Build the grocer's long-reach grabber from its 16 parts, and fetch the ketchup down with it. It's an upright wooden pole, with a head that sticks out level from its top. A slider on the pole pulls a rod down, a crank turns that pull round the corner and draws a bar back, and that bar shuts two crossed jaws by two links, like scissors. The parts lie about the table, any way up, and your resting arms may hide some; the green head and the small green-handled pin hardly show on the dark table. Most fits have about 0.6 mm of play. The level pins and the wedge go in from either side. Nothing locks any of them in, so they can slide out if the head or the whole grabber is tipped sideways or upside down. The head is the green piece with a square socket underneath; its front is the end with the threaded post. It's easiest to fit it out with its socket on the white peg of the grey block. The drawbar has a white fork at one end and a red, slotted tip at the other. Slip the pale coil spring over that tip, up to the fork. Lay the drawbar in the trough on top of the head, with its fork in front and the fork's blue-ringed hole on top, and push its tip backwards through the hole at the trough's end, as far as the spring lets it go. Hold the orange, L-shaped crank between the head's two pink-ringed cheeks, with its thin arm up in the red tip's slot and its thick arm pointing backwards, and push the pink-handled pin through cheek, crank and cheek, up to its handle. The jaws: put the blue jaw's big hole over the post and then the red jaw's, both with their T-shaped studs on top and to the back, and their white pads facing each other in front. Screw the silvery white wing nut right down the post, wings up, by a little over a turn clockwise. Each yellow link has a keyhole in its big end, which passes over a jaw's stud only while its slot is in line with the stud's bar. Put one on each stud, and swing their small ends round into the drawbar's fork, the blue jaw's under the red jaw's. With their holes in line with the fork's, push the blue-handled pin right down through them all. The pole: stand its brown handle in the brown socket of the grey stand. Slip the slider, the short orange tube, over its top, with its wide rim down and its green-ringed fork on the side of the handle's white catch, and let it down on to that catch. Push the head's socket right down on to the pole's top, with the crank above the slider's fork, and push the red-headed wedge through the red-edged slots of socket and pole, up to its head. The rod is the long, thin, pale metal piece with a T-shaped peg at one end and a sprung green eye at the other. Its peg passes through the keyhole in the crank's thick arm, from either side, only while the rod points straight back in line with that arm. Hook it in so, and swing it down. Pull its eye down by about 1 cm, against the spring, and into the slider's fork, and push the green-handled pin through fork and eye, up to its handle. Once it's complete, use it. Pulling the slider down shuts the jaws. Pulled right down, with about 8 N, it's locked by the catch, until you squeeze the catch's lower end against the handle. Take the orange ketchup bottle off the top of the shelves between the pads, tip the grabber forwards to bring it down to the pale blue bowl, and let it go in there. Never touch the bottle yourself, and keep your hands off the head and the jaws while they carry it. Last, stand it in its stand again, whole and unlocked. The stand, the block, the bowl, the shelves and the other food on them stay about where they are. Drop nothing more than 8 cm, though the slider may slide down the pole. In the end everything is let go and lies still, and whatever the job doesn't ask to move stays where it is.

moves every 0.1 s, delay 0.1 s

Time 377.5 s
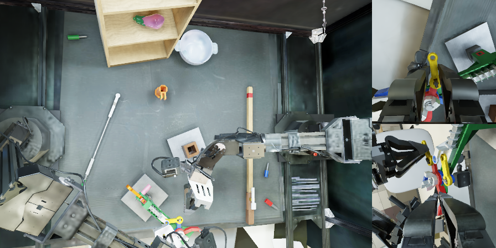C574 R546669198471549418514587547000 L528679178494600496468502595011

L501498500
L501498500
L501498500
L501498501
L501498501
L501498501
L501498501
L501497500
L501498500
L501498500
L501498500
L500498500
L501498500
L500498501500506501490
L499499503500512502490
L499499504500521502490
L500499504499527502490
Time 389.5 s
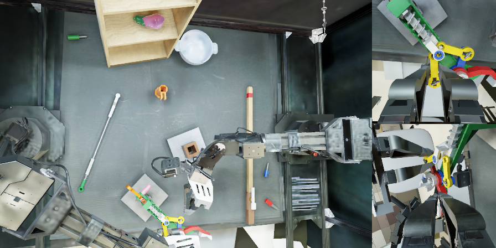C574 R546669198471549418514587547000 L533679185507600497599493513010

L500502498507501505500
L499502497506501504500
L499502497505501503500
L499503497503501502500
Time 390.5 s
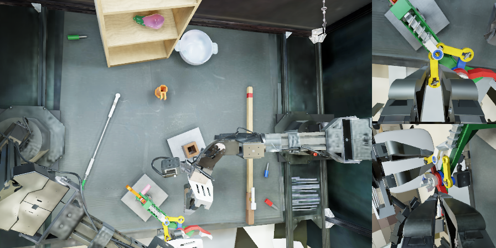C574 R546669198471549417514587547000 L533678185500600506599499513010

L499503497
L499503497
L500503497
L499503497
L500503497
L500503497
L500503497
L500503497
L500503498500502500500
L500503499500504500500
L500504499500506501500
L500504501500508502500
L500504502500507502500
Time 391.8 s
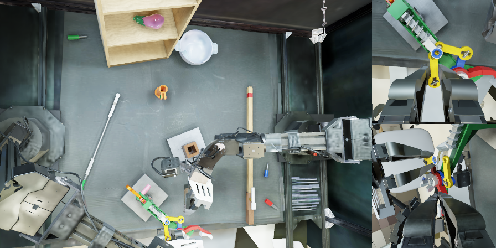C574 R546669198471549417514587547000 L533678185501600506600499509010

L500504502500506501500
L500504503501503501500
L500503502
L499503502
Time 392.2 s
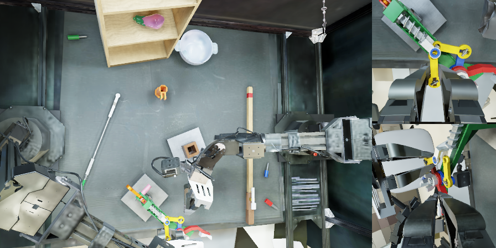C574 R546669198471549417514587547000 L533679185501600505600499504010

L499503502
L499503502
L499503502
L499503502
L499503502
L499503502
L499503502
L499503502
L499503502
L499503502
L500503501
L500503501
L499503502
L500503501
L500503501
L499503502
L499503502
L499503502
L499503502
L499503502
L499503502
L499503502
L500502501
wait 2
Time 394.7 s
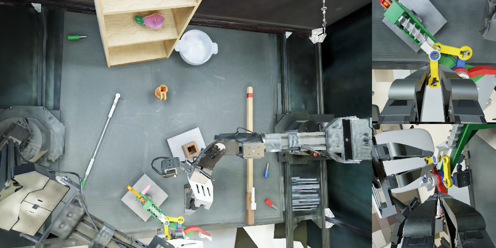C574 R546669198471549417514587547000 L533679185500600506600500503010

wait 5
R502503497
R505507495 L500501501
R511513489
R514516485 L500501502
R515516482
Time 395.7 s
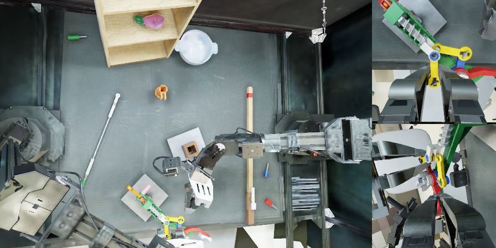C574 R547673197471549418515587547000 L533679186500600506600500503010

R514514481
R507510483
R502506486
R499505489
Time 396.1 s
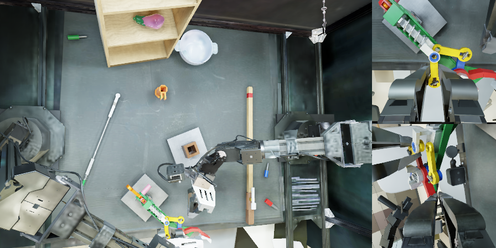C574 R550678192471549418515587547000 L533679186500600506600500503010

R498506491
R496504493
R495501494
R494499495
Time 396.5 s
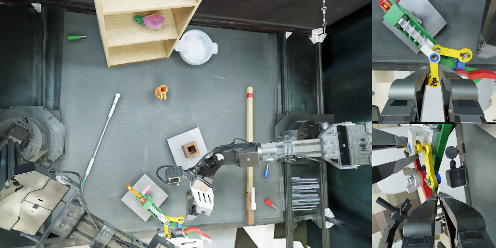C574 R550680191471549418515587547000 L533679186500600506600500503010

R494499496
R495498496
R496498496
R498498497
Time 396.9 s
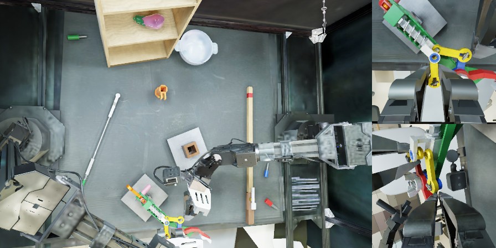C574 R548680191471549418515587547000 L533679186500600506600500503010

R499498497
R499498497
R499498497
R500499497
R500499496
R500499496
R500499497
R500499497
R499498496
R499498497
R500498496
R500499496
R499498496
R499498497
R500499496
R500498496
R500498496
R500498496
R499498497
R500498496
R499498497
R499498497
R500498497
R500498496
R500498496
R500498496
R500498496
R499498496
R500498497
R499498497
R499498497
R499498496
R498498496
R499498496
R501497497
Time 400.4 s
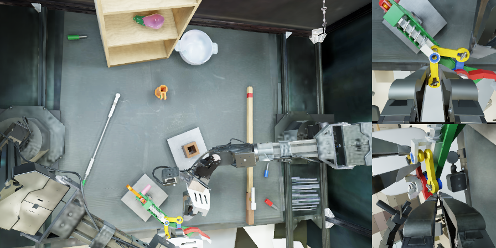C574 R547680191471549418515587547000 L533679186500600506600500503010

R503497501
R506496504
R505495507
R501493512
R494493512
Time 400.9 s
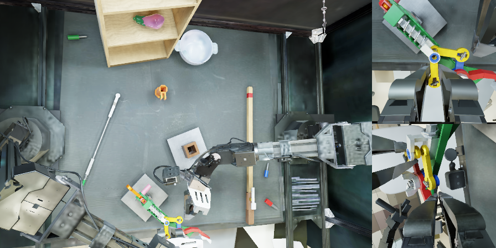C574 R548680191472549417516587547000 L533679186500600506600500503010

R488493510
R482495507
R480499506
R480500505
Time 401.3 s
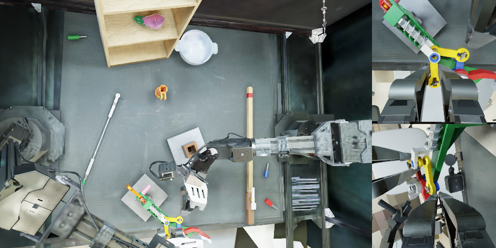C574 R545679195472549417514587547000 L533679186500600506600500503010

R481499505
R485498502
R489498499
R493498497
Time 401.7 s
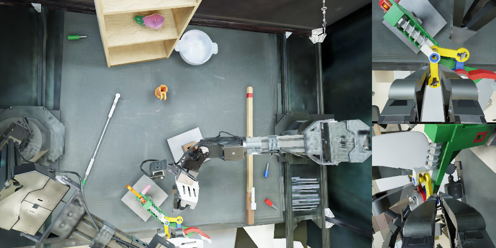C574 R539680195472549418515587547000 L533679186500600506600500503010

R496497494
R498497493
R498497492
R499498493
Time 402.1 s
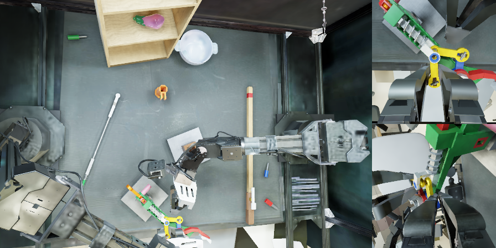C574 R538680195471549418515587547000 L533679186500600506600500503010

R499497494
R499497495
R499497496
R499497496
R499497496
R499497496
R499497496
R500498496
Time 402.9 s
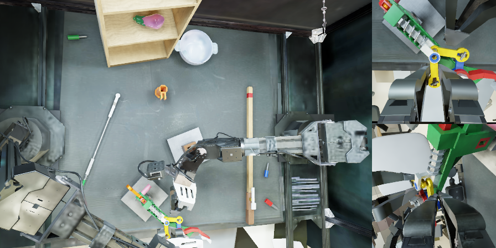C574 R538680195471549418515587547000 L533679186500600506600500503010

R500499497
R499498499
hold
hold
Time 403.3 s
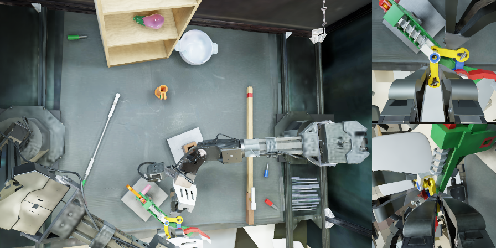C574 R538679194471549417514587547000 L533679186500600506600500503010

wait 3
R500501499
R500500498
R500500497
R500500497
R500499497
R499500498
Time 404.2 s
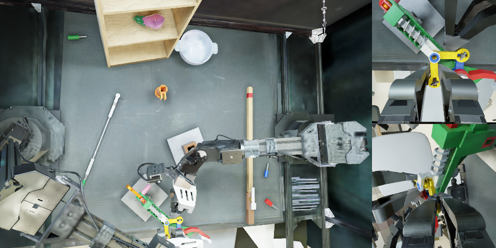C574 R538679193471549417514587547000 L533679186500600506600500503010

hold
hold
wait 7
L500500500500500500507
hold
